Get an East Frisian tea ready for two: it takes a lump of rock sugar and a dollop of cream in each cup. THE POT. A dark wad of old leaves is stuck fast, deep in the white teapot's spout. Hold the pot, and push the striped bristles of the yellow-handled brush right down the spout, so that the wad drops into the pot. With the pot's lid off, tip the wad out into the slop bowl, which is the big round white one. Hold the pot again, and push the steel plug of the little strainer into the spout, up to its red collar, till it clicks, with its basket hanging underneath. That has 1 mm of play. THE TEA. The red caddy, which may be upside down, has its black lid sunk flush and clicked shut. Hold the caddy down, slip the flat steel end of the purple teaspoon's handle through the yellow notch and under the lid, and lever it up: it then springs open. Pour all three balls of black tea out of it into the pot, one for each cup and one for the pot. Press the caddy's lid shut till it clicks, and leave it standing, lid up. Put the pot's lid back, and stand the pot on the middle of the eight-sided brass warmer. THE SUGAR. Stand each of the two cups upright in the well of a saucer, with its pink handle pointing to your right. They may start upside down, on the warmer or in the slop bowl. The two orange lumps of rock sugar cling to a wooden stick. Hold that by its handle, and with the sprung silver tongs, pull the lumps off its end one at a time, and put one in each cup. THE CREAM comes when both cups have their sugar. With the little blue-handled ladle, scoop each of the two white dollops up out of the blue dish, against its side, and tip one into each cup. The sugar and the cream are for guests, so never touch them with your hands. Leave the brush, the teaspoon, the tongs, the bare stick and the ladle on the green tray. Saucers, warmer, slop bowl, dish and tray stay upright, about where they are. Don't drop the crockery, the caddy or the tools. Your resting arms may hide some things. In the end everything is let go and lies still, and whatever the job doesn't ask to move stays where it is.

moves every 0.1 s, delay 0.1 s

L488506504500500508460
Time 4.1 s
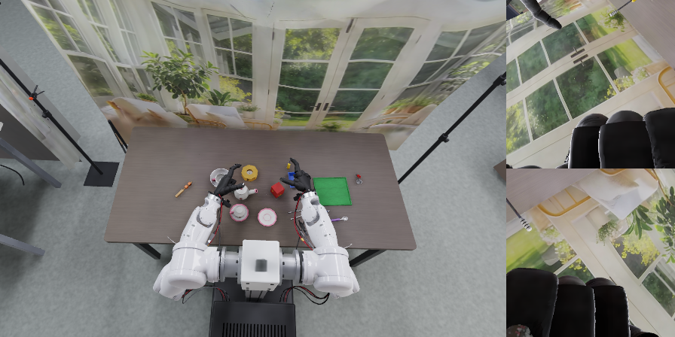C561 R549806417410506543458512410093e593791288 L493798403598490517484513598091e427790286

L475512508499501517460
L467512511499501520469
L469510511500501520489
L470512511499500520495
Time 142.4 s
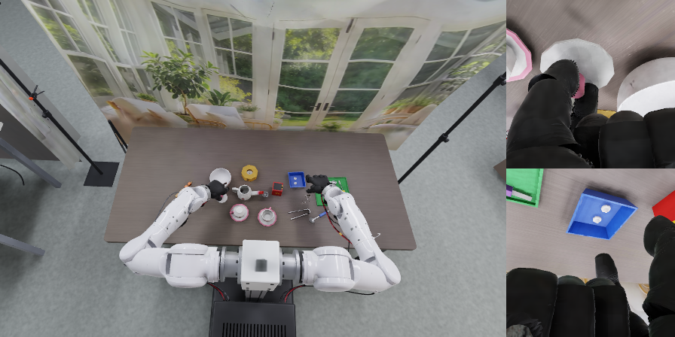C561 R578820406436577507489500401038e623769292 L469834397538590480524511596010e401768306

L532489514500503499494
L530490513
L529490513501502500494
L527491512
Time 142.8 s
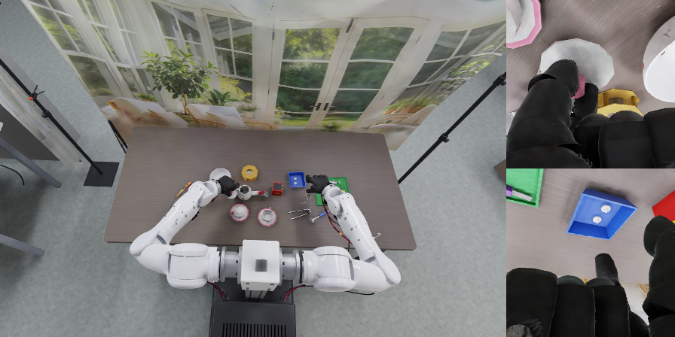C561 R578820406436577507489500401038e623769292 L483830401538590478527512596010e408772313

L524491511501501499494
L518494509
L509496506
L508498505501501500494
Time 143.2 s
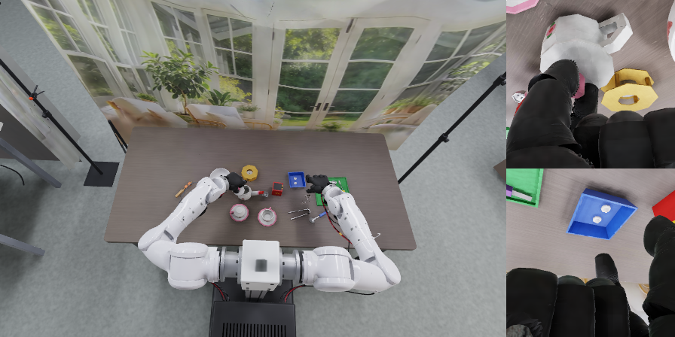C561 R578820406436577507489500401038e623769292 L491828404539590478528511595010e413775318

L508500505
L510500504
L508500504
L507500504500501500494
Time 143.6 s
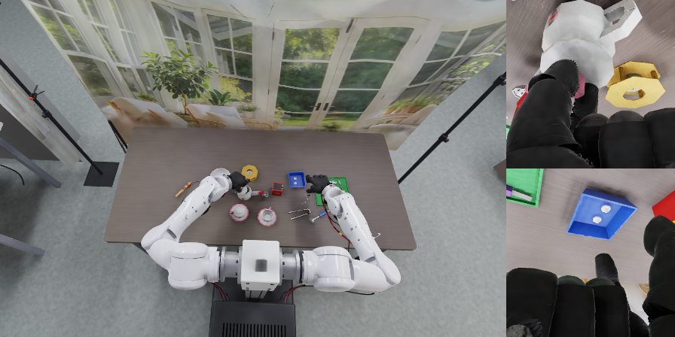C561 R578820406436577507489500401038e623769292 L494828405538590478529511595010e415775319

L506500504
L506500504
L506500504
L503500503
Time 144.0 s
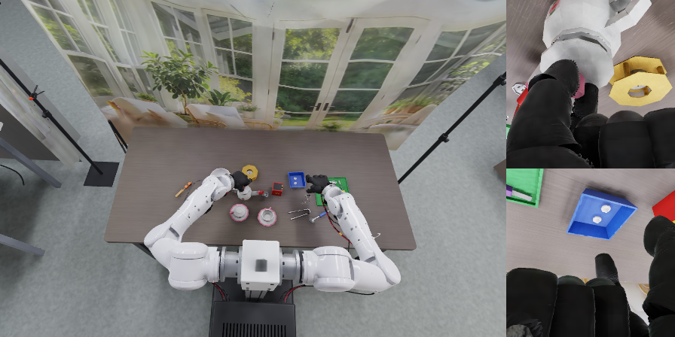C561 R578820406436577507489500401038e623769292 L497828406538590477530511595010e417776321

L500499502
L499499502
L499499502
L499499502
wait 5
L500503501
L499507502
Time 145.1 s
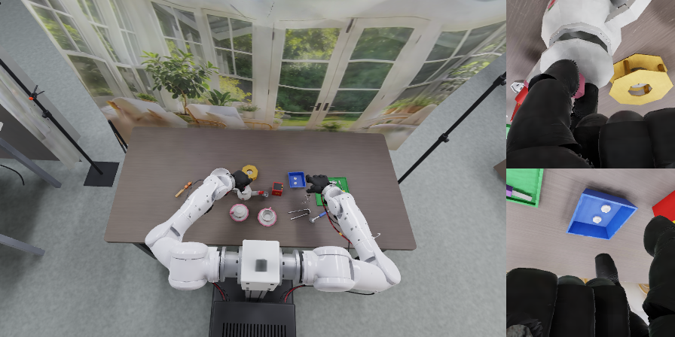C561 R578820406436577507489500401038e623769292 L497828407538590478530511595010e418776322

L500509501
L501508500
R485502500500500497500 L501506499
R470504499499501495500 L501504499
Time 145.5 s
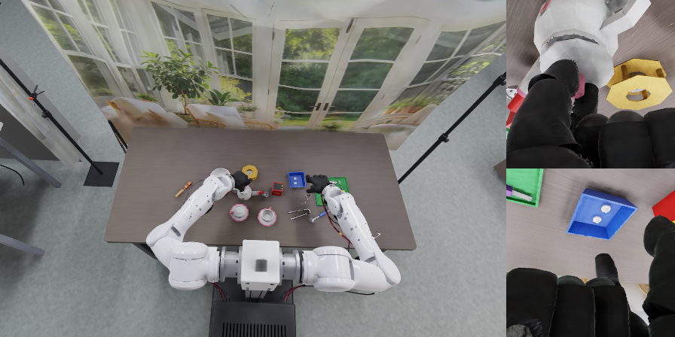C561 R578820406437578508488500401038e622769292 L497831408538590478530510595010e418777322

R457503498499500496500 L501504498
R470501499 L500504498
R471501500500500497500 L500505497
R468504500500501494500 L500505497
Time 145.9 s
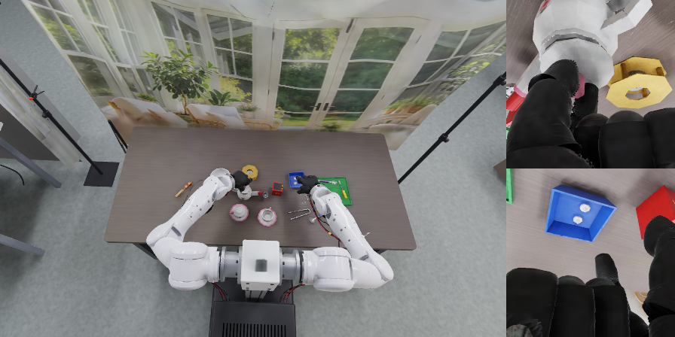C561 R567822405443582507487499401038e618773295 L497831409539590479530510595010e419777322

R456503499500500495500 L500505497
R470501499 L500505497
R470501500499499498500 L500505497499501501522
R468503500499501495500 L500505496499501501522
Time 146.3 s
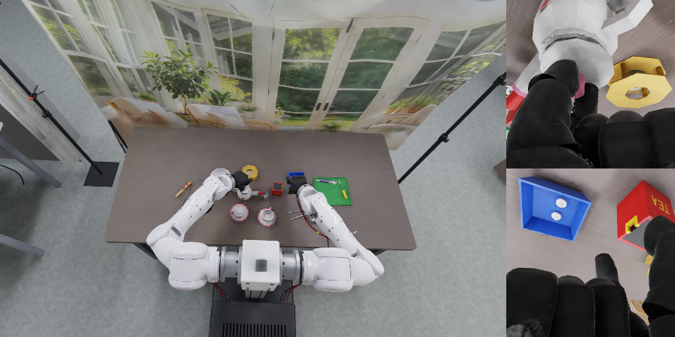C561 R555824405449586507486500401038e612778300 L497831409539590479530509595010e419777322

R457503499499500495500 L500505496499500501515
R469501499500499497500 L499507495
R471501500500500497500 L499504495
R468504500499501495500 L499500495
